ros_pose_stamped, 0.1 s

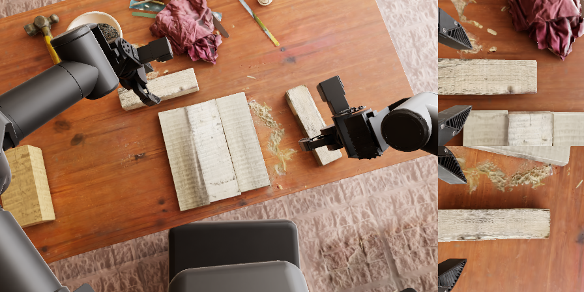R 392 -239 70, 19 8 -98, 40 -92 0, 108. L 536 226 50, 5 -20 -98, -96 -27 0, 88. Camera 207 0 945, 17 4 -98, 1 -100 -4
right_pose: {position: {x: 0.3924, y: -0.2391, z: 0.0698}, orientation: {x: -0.974, y: -0.204, z: -0.100, w: 0.023}}
right_gripper: {position: 0.1080}
left_pose: {position: {x: 0.5359, y: 0.2256, z: 0.0505}, orientation: {x: 0.793, y: -0.601, z: 0.082, w: 0.064}}
left_gripper: {position: 0.0876}

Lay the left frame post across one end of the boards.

right_pose: {position: {x: 0.3924, y: -0.2392, z: 0.0698}, orientation: {x: -0.974, y: -0.203, z: -0.100, w: 0.023}}
left_pose: {position: {x: 0.5378, y: 0.2210, z: 0.0389}, orientation: {x: 0.794, y: -0.599, z: 0.083, w: 0.064}}
